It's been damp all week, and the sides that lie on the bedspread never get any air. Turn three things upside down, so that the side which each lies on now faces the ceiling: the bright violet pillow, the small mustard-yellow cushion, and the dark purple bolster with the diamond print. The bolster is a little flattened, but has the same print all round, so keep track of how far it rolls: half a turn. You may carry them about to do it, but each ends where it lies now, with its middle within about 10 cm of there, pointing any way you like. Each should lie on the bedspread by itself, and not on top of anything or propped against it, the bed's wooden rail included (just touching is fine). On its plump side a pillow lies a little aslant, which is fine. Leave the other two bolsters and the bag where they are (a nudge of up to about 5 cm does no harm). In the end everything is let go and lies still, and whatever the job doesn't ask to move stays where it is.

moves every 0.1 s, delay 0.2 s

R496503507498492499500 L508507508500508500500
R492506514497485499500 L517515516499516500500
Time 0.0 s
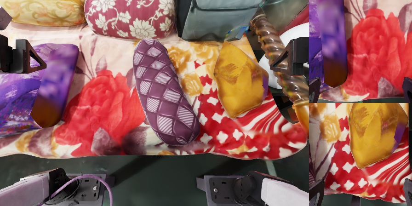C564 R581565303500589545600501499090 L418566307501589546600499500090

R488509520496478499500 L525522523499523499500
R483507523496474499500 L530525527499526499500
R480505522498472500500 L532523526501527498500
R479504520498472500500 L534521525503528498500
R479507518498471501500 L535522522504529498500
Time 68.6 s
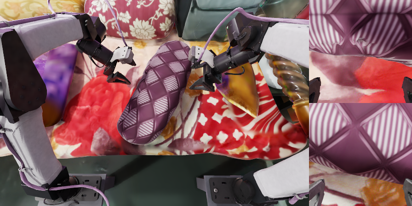C564 R533603327437577513516497599090 L476609336571569490483502401089

R498500496497499501500 L501492493495500497500
R497499499 L501493495496500496500
R497499501 L501493497497500496500
R497498503 L501494498498499497500
R497499503 L501496500
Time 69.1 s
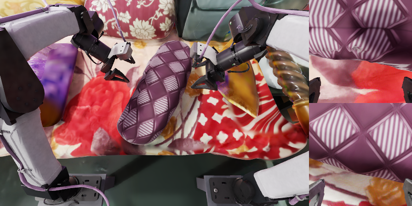C564 R533600324437577510516501599090 L476605334572569487483499401089

R498500502
R499502501
R500503501
R500503501
R500503501
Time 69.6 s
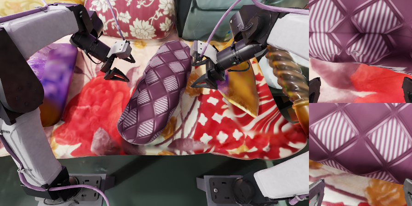C564 R532599325436576510516500599090 L477604334573567487483498401089

R500503501
hold
hold
hold
hold
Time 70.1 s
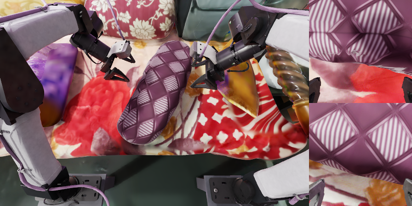C564 R532600325436576509516501599090 L477604334573566487484498401089

R505488495500507498500 L494508500497497506500
R511475490499513495500 L490515499493494512500
R516465485498519493500 L484521498491491518500
R520459481498523491500 L481526497489489522500
R524468482495526490500 L479528496489488524500
R527479486493527490500 L478529495489487525500
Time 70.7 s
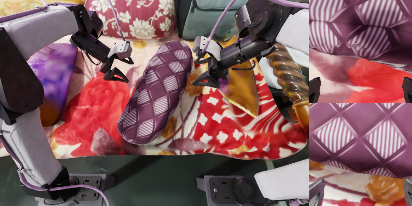C564 R534593324439577516525500597090 L475606334569571487490491401089

R530488490491529491500 L476529495490486526500
R532489492492530492500 L475528495490486526500
R533486493494530492500 L475525495492486526500
R532484492495530492500 L475524495493486526500
R532483491496530493500 L475523495493485527500
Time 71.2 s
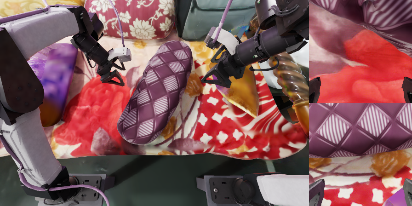C564 R542586319451584525551505586090 L466613334551585488512479403089

R532483491497531493500 L474521496495485527500
R533482491498531494500 L473518497496484526500
R533481491499531494500 L471518497497484526500
R533481490500531494500 L471515498499484526500
R533481489501532494500 L471513498500484527500
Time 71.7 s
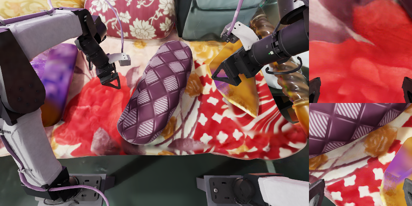C564 R551581316466588533576506565090 L458619333528595488536478409089

R533481488501532495500 L471510499501484527500
R533481488502532495500 L471508500502484527500
R533481488503532496500 L469506501504484526500
R533480487503532496500 L469505500505484526500
R533479486504532496500 L469503501506484526500
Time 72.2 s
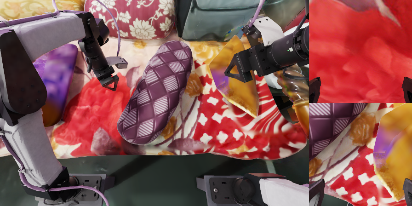C564 R560576312481590540593504536090 L449622333504599490559489420089

R533479485505532496500 L470499502507484526500
R533480484506532496500 L471496504509484526500
R533479483506532496500 L470495503510484527500
R526484488506524496500 L470493503511485527500
R519488493505517496500 L470491504512485527500
